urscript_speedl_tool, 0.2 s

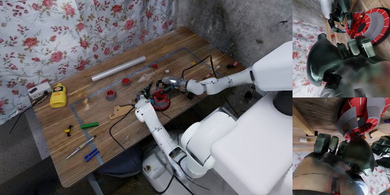R 81 939 738, -71 68 -17, 38 17 -91, 15, tips 44 -144 240, 43 -169 240, 37 -138 147, 59 -137 142, 72 -143 123. L 26 874 729, 59 2 81, -33 92 22, 54, tips -38 140 233, -36 206 231, -9 153 138, 12 156 132, 27 165 118. Camera 1002, 0 81 59, 100 0 0

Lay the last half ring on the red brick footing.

speedl(in_tool([0.030, 0.006, 0.027, 0.01, 0.00, 0.02]), a=5) # right
rq_move(255) # right
set_thumb([0.000, 0.000, 0.000]) # right
set_index([0.000, 0.000, 0.000]) # right
set_middle([0.000, 0.000, 0.000]) # right
set_ring([0.000, 0.000, 0.000]) # right
set_little([0.000, 0.000, 0.000]) # right
speedl(in_tool([0.000, 0.000, 0.000, 0.00, 0.00, 0.00]), a=5) # left
rq_move(102) # left
set_thumb([0.000, 0.000, 0.000]) # left
set_index([0.000, 0.000, 0.000]) # left
set_middle([0.000, 0.000, 0.000]) # left
set_ring([0.000, 0.000, 0.000]) # left
set_little([0.000, 0.000, 0.000]) # left
